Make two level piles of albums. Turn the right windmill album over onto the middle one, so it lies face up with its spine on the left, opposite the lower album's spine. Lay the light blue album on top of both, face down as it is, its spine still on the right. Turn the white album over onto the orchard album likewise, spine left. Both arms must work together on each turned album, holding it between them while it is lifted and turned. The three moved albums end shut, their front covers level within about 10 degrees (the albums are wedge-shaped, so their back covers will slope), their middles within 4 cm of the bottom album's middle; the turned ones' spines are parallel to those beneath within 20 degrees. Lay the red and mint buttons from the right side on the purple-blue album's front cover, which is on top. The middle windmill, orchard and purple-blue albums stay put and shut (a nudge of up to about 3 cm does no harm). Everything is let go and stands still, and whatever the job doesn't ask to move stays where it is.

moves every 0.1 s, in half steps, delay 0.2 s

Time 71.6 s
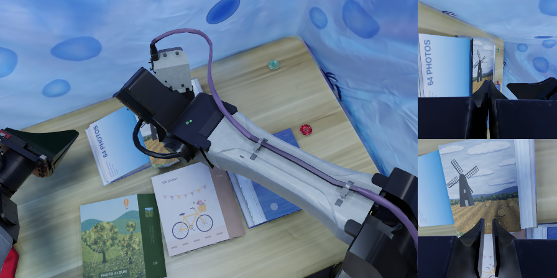C571 R482658314479578559597509523010 L435652306539529587536408515000

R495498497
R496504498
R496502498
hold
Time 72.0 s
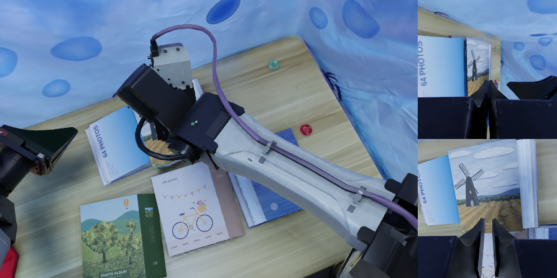C571 R481655314477577559597511523010 L436651306540528587536408514000

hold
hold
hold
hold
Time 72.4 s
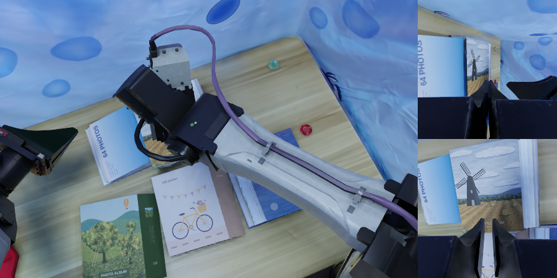C571 R481655313477577559597511524010 L436651306540528587535408514000

hold
R479504503500490500500 L496504498499500502514
R456506502500482500500 L493504496498500504506
R406518504500462500500 L486508493496500507506
R363534504502448501500 L480510490496498512500
R350570500500444500500 L474512485495498515507
R357596494501446498500 L472516481492498516506
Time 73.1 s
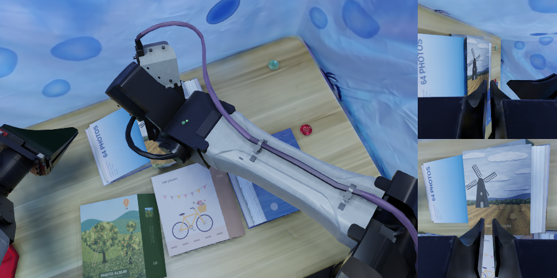C571 R471655314468576556592511536010 L436651305541530586536408515005

R386616494501462498500 L464516477490496520509
R408624496502476501500 L461518476491496522506
R441600501501488503500 L460522473489494521511
R461576507502494505500 L459524470488494523507
